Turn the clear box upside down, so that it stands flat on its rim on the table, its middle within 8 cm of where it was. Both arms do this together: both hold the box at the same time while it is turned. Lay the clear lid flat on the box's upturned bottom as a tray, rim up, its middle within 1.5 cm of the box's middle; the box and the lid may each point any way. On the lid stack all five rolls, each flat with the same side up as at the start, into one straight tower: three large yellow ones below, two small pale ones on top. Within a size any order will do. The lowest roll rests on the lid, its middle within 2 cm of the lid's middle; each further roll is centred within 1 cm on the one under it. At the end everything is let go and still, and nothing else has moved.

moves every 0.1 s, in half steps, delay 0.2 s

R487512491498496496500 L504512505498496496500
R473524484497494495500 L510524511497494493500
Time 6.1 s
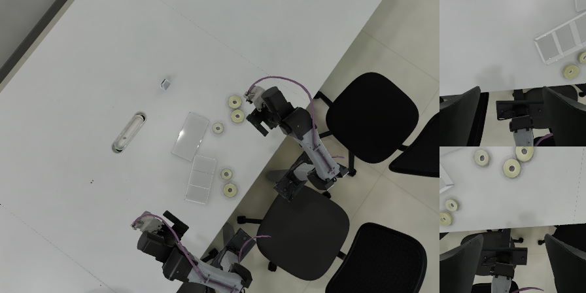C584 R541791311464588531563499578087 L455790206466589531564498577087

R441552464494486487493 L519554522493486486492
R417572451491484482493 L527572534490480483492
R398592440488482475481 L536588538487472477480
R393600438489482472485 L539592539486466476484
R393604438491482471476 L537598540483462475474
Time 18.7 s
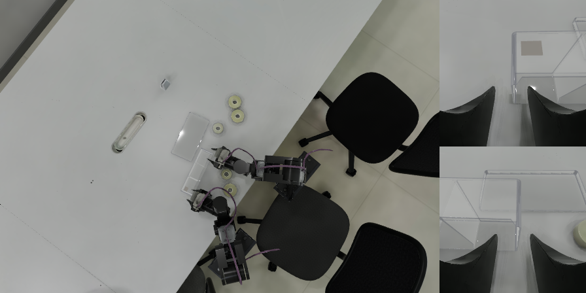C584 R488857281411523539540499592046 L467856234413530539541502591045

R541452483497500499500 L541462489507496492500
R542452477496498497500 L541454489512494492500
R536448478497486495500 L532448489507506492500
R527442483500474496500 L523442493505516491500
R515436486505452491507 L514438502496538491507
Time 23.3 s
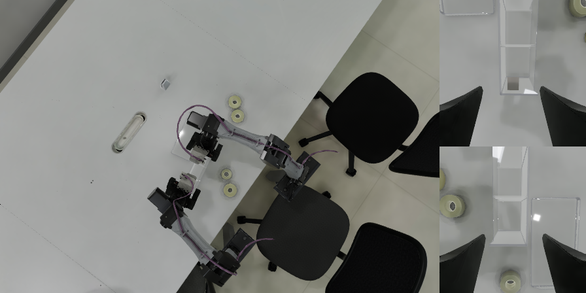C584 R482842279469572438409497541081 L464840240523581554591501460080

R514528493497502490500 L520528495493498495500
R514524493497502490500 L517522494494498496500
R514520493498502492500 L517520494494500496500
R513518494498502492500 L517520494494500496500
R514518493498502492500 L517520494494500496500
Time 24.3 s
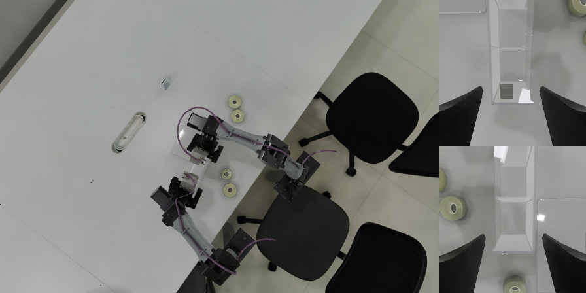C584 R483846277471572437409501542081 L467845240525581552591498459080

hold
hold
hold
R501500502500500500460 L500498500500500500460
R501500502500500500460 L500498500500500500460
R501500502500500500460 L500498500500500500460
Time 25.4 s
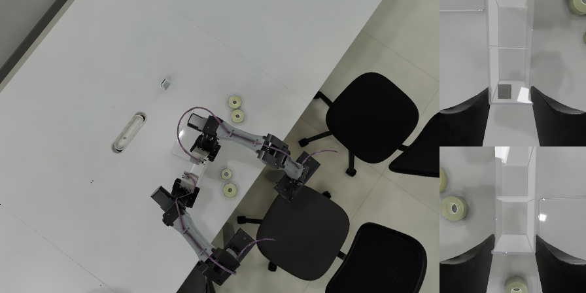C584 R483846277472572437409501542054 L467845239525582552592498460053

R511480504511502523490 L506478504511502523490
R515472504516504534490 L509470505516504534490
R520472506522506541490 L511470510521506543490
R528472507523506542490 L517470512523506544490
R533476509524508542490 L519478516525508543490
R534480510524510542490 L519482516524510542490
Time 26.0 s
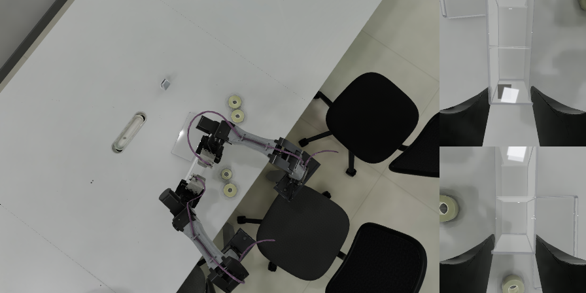C584 R485845278456570444412479544054 L468844240509581558589520459053

R534488510524510542490 L516490515524512542490
R531492510524510542490 L516494515525512543490
R529500506524508542490 L514502511527510543490
R528506502524506542490 L514508507525508543490
R523512498523504538490 L513514500523506540490
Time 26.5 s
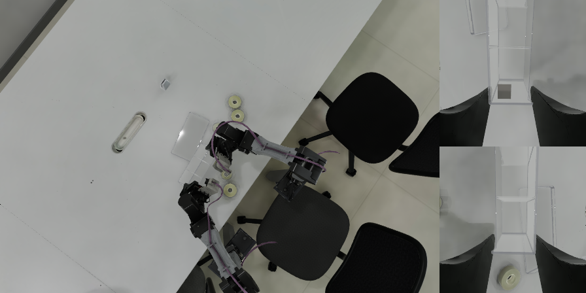C584 R490846280431560460428446542054 L471845244489569571574553460053

R522516496522502536490 L513518496521504539490
R517514494517500527490 L511516495516502528490
R515514495512500516490 L508514494509502520490
R509508496508500507490 L505510496503502512490
R505506497 L501506497501500506490
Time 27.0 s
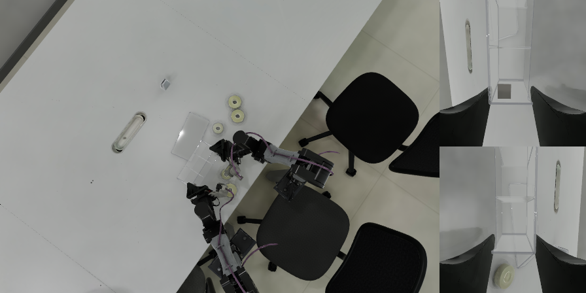C584 R493849281415544470447422533054 L473848244475551582555577469053

R509508496503500501514 L505508496497500504514
R513514494502500499512 L507514492497500504511
R515518490502500499524 L513518489499500503523
R512514492503500501514 L508516489499498503514
R512510492503500501508 L506512490499498503508
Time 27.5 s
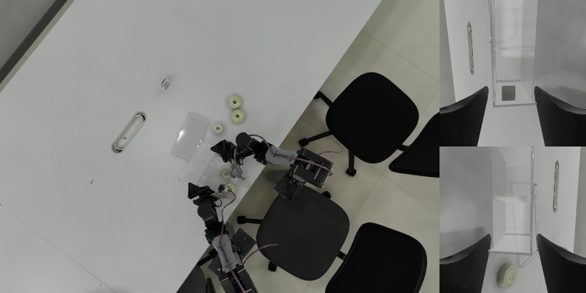C584 R495851280415543471449420532068 L474850244475549583553579469067

R510510493 L503508492
R508508494503500501509 L503508492501496502509
R508508494503500501509 L501508493502496504509
R508508494503500501505 L501508493501496502506
R505504496 L499504494
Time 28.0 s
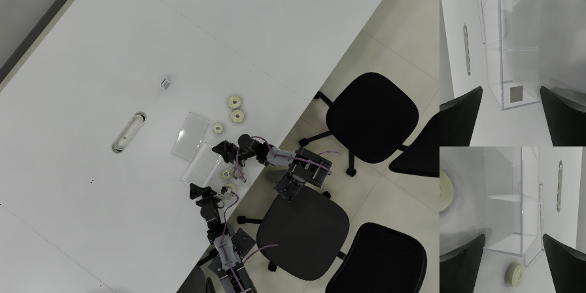C584 R497853279415543471449420532084 L477853243476550583552579468083

L496498495
R499496498 L495496498
R499496498 L493494499
R499496498 L493494499
R500496500 L493494499
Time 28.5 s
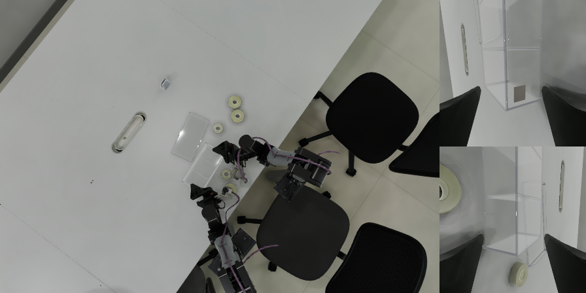C584 R498855278415543470449421532087 L478855242476550583552579468086

R498496501 L495494498
R498494501 L496496500
R498494501 L497496499
R499494503 L497496499
R498494501
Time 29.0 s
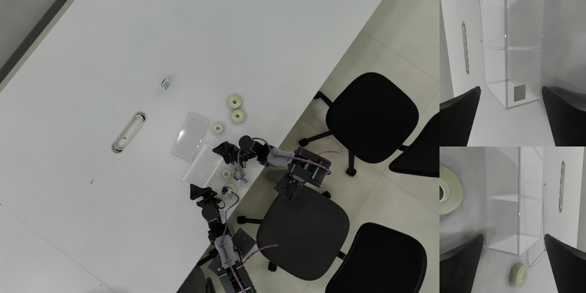C584 R498855278415543471449420532087 L477854242474550583552579469086

R500494500
hold
hold
hold
hold
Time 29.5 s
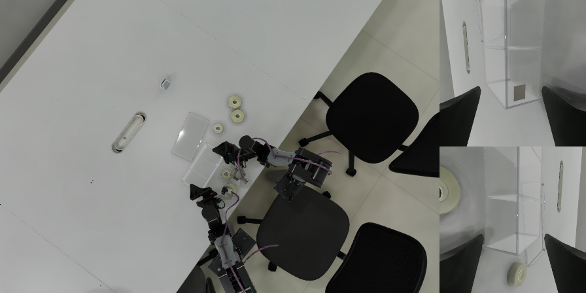C584 R498854278414543471449420531087 L477854242474549583552580469086

hold
R510500502 L503500492
R519500502498500496500 L507498483498500496500
R537490507495500494500 L512490465494500492500
R549480510493500490500 L515482453492500488500
R544450517487502486500 L517456461494498478500
R529426519483504484500 L520442473492498469500
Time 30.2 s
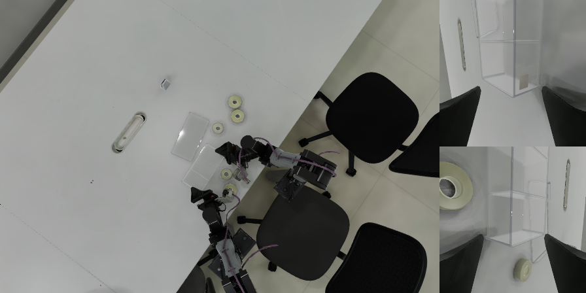C584 R501855277416546471446423533087 L478854238474552581554578467086

R486404540481518489500 L530432503494486461500
R455396559481532493500 L540428528500474458500
R444434573474550488490 L560460533496460451500
R440466584469566482490 L568486532493446448500
R440498588462574476479 L567502530489434445494
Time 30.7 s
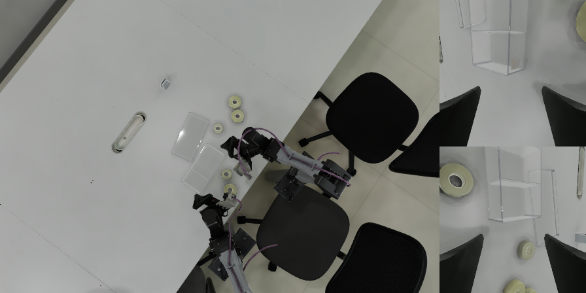C584 R507843281422556471438438548085 L486846231483567572572558463086

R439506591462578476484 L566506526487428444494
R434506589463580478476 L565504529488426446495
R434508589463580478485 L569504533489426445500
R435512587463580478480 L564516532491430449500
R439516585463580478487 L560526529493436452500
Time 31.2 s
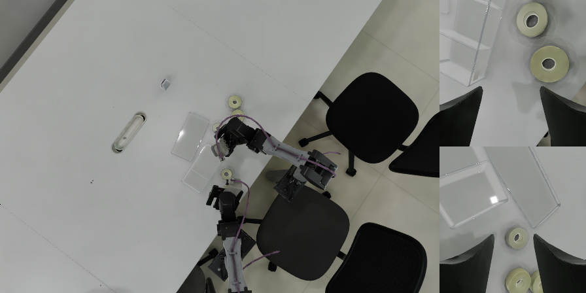C584 R495843297424565493458459581052 L502849236487581557596526486080

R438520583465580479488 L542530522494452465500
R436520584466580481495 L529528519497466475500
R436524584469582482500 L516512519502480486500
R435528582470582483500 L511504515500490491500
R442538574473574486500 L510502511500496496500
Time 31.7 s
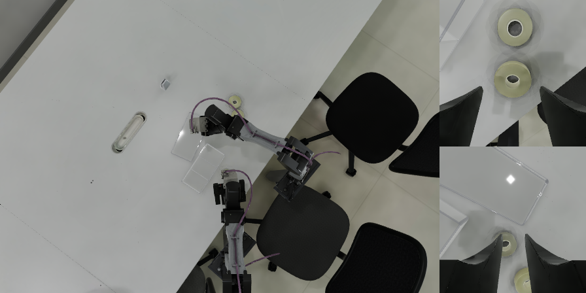C584 R485847312439578510496485599031 L511855239490587548599503517080

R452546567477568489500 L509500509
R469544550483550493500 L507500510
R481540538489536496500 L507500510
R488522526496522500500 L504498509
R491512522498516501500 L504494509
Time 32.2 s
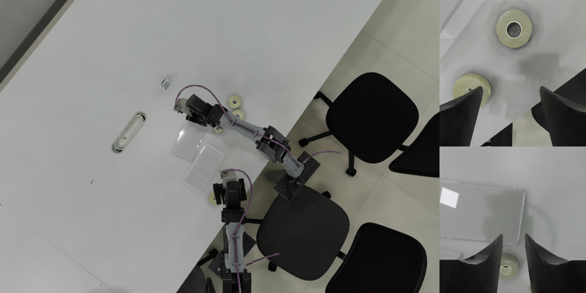C584 R476855321453587516531499595031 L511856239490587548598500521080

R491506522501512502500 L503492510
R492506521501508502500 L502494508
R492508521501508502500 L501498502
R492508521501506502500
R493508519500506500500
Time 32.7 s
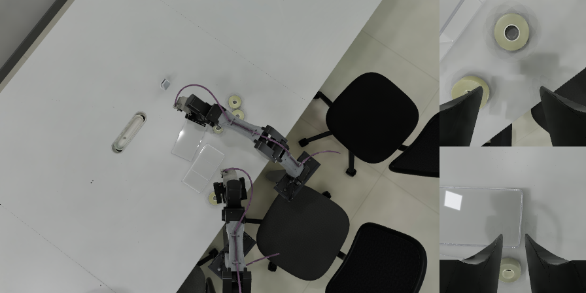C584 R475857322455587518536500593031 L512855240490587548598500520080

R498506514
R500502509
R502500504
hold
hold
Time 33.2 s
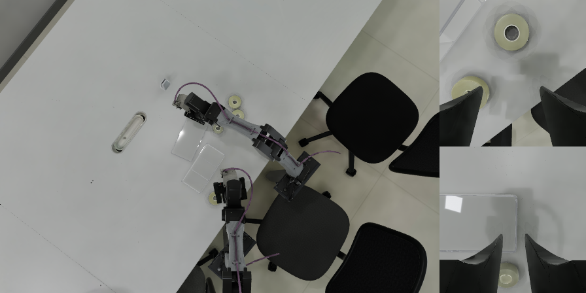C584 R474858324455587519539500592031 L512855240490587548598500520080

hold
L494490496
L488482494500498500500
L461472479500492500500
L434464469502486499500
L417480462504484500500
L417504460504488503500
L444526462
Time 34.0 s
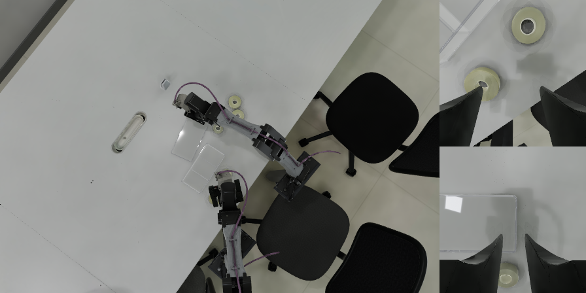C584 R474858324455587519539500592031 L505852237488588547596499527080

L469542464494500501500
L490532474495504498500
L496524478495504498500
L499520480495502498500
L499520480
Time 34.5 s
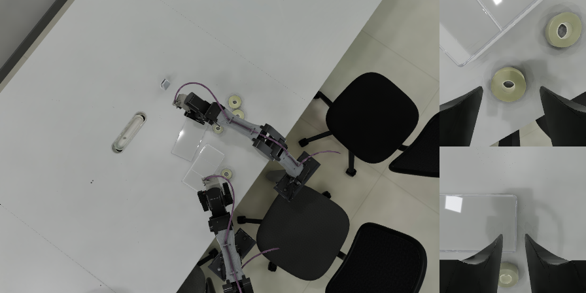C584 R474858324455587519539500592031 L496853234484586548595499532080

L498518481
L498518481
L499514485
L498508492
L498504496
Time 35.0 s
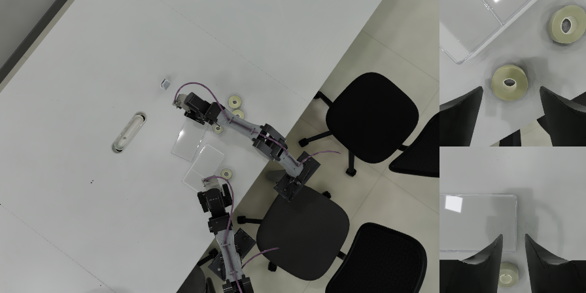C584 R474858324455587519539500592031 L496855232485587547595499532080

hold
hold
hold
R499512503500500500494 L500510500500500500495
R497520504500500500494 L499518498500500500495
R498526505 L500524496
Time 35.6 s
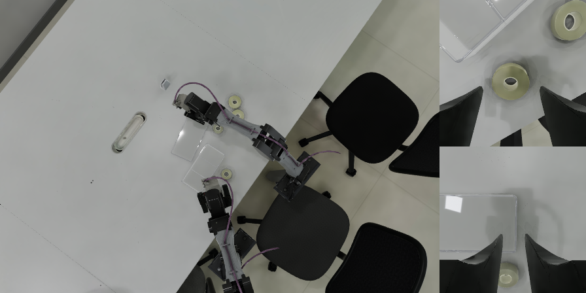C584 R474858324455587519539500592031 L496856231485587546595499532080

R499522503 L499520494
R503520501 L500520496
R504522498 L501518497
R505528497 L501522497
R510534493 L502524495
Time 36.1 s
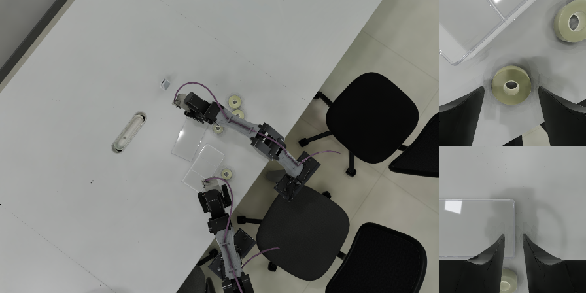C584 R473860326454587520539500592026 L495859232485586548595499532075

R514540491 L503522496
R515536490497500495500 L502516495
R515532490 L501510497
R515526490 L501506497
R515524490 L502506499
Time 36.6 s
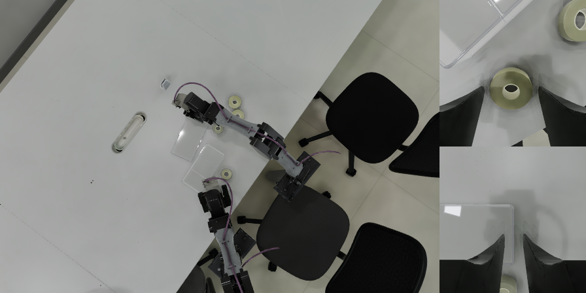C584 R472862326453586520539499592026 L496862231485587547595499532075

R515524490 L501506497
R515522490 L501506497
R512516492 L502504499
R505506496
hold
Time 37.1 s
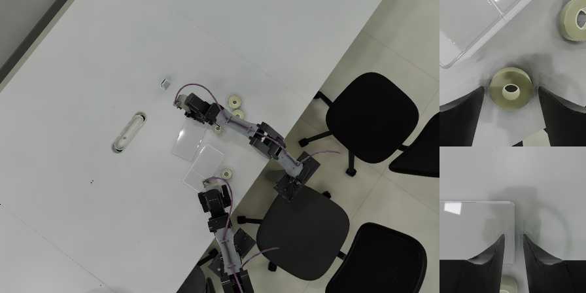C584 R474864325455587520539500592026 L496862231485587547595499532075

hold
hold
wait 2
R500500500500500500475 L500498500500500500460
R500498500500500500475 L500498500500500500460
R500498500500500500491 L500498500500500500460
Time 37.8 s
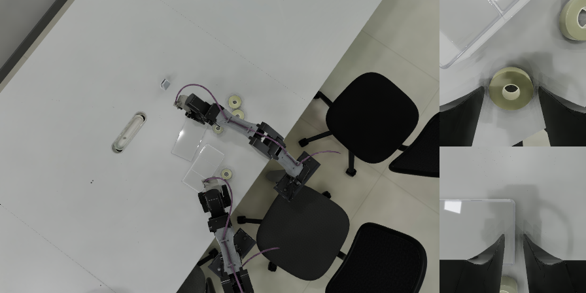C584 R474865325455587519539500592026 L496862231485587546595499532075

L500498500500500500460
L500498500500500500460
hold
R500486500 L500492500
R500474500 L499486503
R501436497500502500500 L499470503
R498398496501504502500 L498452505
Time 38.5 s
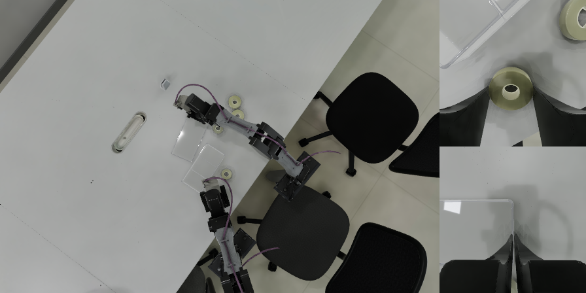C584 R474865325455587519539500592002 L496862231485588546595499532058

R497354488506508508500 L496430511508500503490
R490314483510510517500 L494412520512500506490
R497304453512512521500 L495400518513500505490
R501314424512510525500 L493398514511500504490
R521364390509512520500 L494400512511500504490
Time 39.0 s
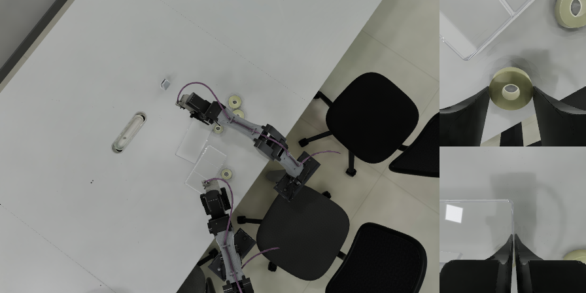C584 R482854322465592518543499590002 L497855228487590542595499532058

R547422371503514512500 L496400511512500506490
R560482370501516506500 L497416508511500504490
R556514376501518506500 L495430509511500504490
R546532402501518506500 L495454509511500504490
R534538426502516508500 L496470511508500503490
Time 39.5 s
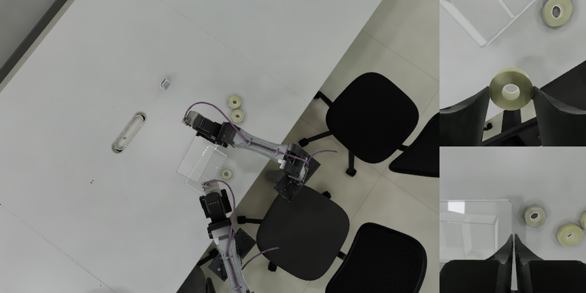C584 R489837299460589523547498588002 L497839227486589543595499532058

R518526463502514508500 L497476508508500503490
R507514481502510508500 L497478508506500504490
R495492494503508510500 L497478508506500504490
R491480495503504510500 L495478509506500504490
R490476494503502510500 L497480508505500502490
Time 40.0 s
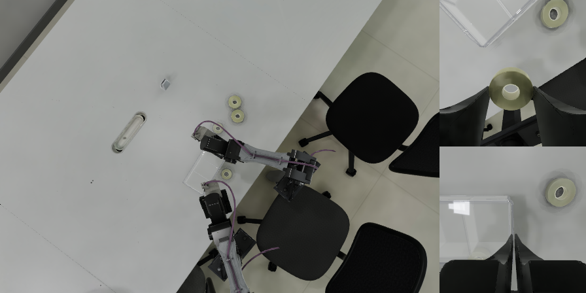C584 R496848287463589526552497585002 L497837227486589544595499532058

R490476494503502510500 L498488505
R492476493503500510500 L498494501
R492476493502500508500
R492478493502500508500
R494484496
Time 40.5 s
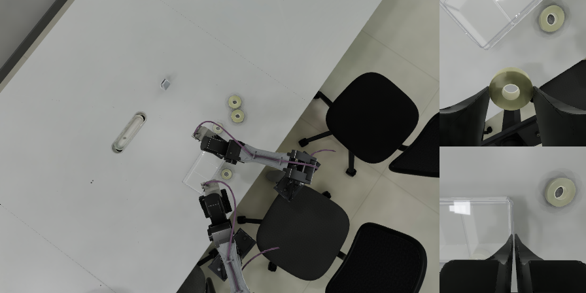C584 R496848287462588527554498584002 L497834228485587546595499532058

R496492500
R498496501
hold
hold
R504506498
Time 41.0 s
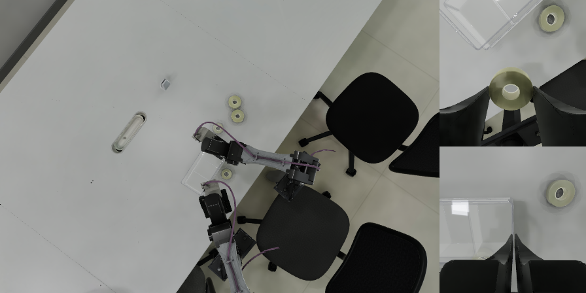C584 R495846287459587527554499584002 L497834228485587546595499531058

R508510494
R514516491
R514516491
R511516495
R507518497
R507520497
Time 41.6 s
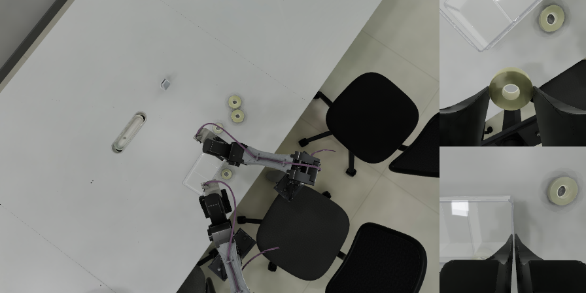C584 R496847286459587528554499584002 L497834228485587546595499531058

R507518497
R507512497
R505508497
R504506498
R504506498
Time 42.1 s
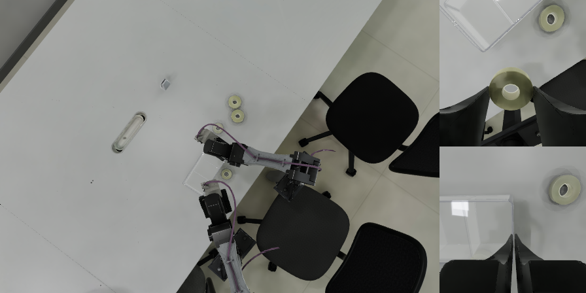C584 R497850285458587528554499584002 L497834228485587546595499531058

R504506498
R504506498
R502506499
R502504499
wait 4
R500502500500498500524
R500502500500498500524
R500502500499500498516
hold
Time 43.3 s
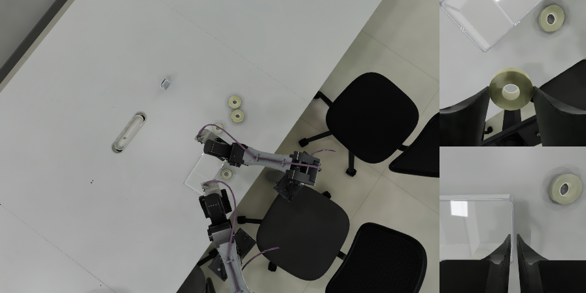C584 R497850285458587528554499584016 L497834228485587546595499531058

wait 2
R500480500 L495496518
R500456500 L490492534
R492442506 L475496574
R477434513503500512500 L464504606
R498438543503504512510 L454522631
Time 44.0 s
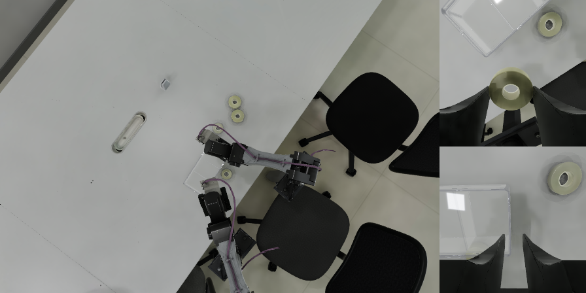C584 R501850285464589526554497584025 L495832232485587547595499531058

R517444572503510512510 L452536636
R540468612503516510533 L459552615
R554490636503518510527 L466564592
R565520642503516505532 L479558550
R577546634500512500518 L487548524
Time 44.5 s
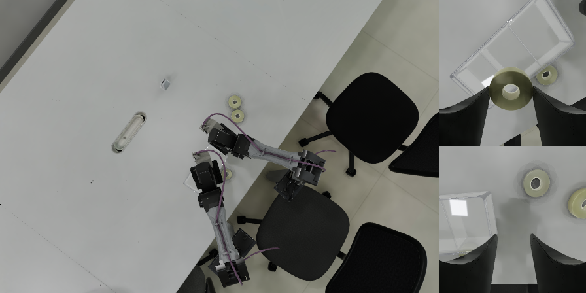C584 R504843297463588530561498579054 L487837258485587547595500531058

R570564609497508499511 L493530508
R558580590496506497500 L496522502
R541578549493500495500 L496524497
R526564523493496495500 L496524497
R512538507495494498500 L496524497
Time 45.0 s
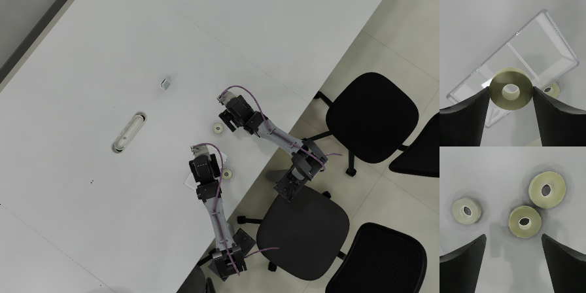C584 R517851323465585539572498569079 L485841263485587548595500531058

R505522502495496498500 L496524497
R507518501 L497522495
R508516503 L499516494
R508514503 L501510493
R506514504 L503510492
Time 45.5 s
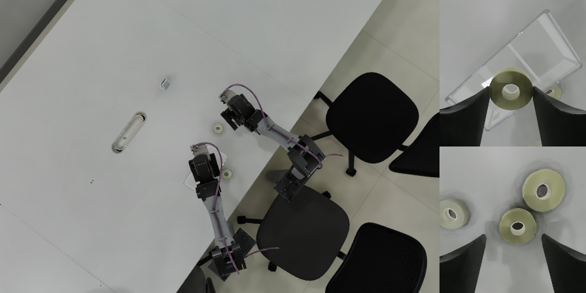C584 R518856325466586537571498570079 L485843264485587547595500531058

R505512502 L502508495
R503506501 L501506497
L501504497
hold
hold
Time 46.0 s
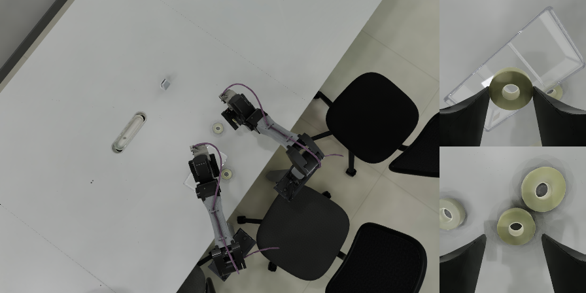C584 R519858325466587535571499570079 L485844263485587546595500531058

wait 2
R500510504 L500502500
R499518507 L500506500
R499524507 L502510499
R501520502 L502508499
R504518498 L502508499
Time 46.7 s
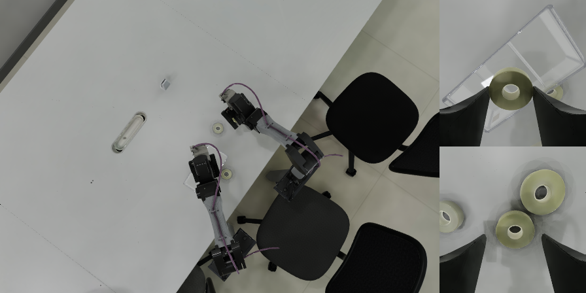C584 R519859326466587536571499570079 L485845263485587546595500531058

R502518499 L502508499
R502522499 L502510499
R504524498 L502512499
R505520496 L502510499
R503512496 L502506499
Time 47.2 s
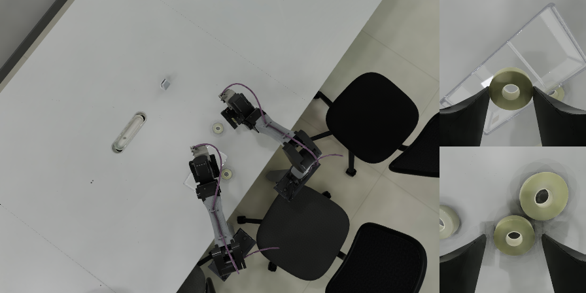C584 R519862327466587536571499570079 L485846263485587546595500531058

R501506497
R501504497
R502504499
R502504499
R501504497
R501504497
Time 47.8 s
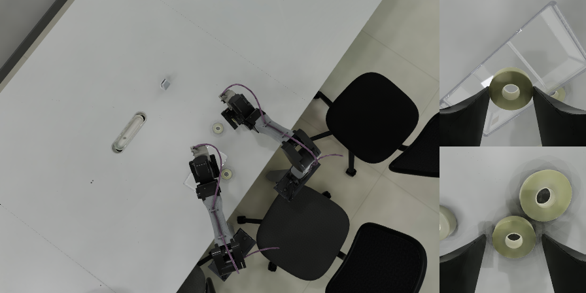C584 R519864327466587536571499570079 L485847263485588546595500531058

hold
hold
hold
hold
R500500500500500500460 L500500500500500500518
R500500500500500500460 L500500500500500500518
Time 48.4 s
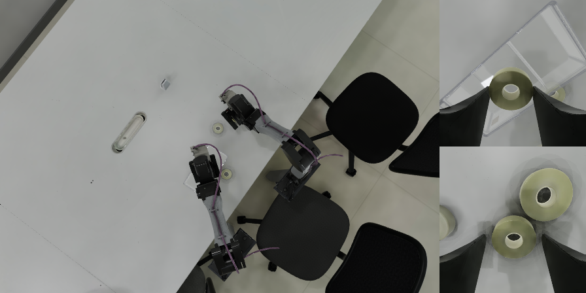C584 R519864326466587535571499570079 L485847263485588546595500531058

R500500500500500500460 L500500500500500500516
R500500500500500500460
R500500500501500502460
R500500500500500500460
hold
